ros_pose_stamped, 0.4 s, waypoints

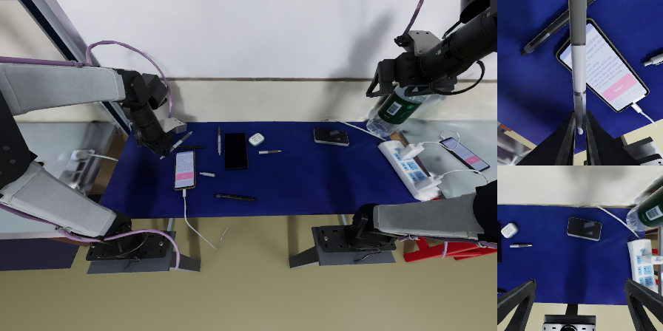R 274 -350 302, 44 2 -90, 3 -100 -1, 90. L 268 253 89, -1 1 -100, -59 -81 0, 10. Camera -87 -1 563, 53 -3 -85, -3 -100 1
right_pose: {position: {x: 0.2744, y: -0.3499, z: 0.3025}, orientation: {x: -0.973, y: -0.011, z: -0.229, w: 0.008}}
right_gripper: {position: 0.0896}
left_pose: {position: {x: 0.2682, y: 0.2535, z: 0.0887}, orientation: {x: -0.950, y: 0.311, z: 0.006, w: 0.002}}
left_gripper: {position: 0.0100}

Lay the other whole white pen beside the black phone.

right_pose: {position: {x: 0.2743, y: -0.3498, z: 0.3026}, orientation: {x: -0.973, y: -0.011, z: -0.229, w: 0.008}}
left_pose: {position: {x: 0.2945, y: 0.1477, z: 0.0809}, orientation: {x: -1.000, y: -0.001, z: 0.007, w: 0.002}}
left_gripper: {position: 0.0000}
